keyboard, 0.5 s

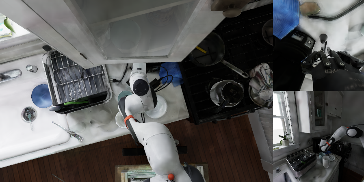R -12 1124 181, -6 94 33, -77 16 -62, 24. Camera 1164, -1 100 7, 100 1 0

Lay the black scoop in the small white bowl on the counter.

> a1 f15 w4 x1
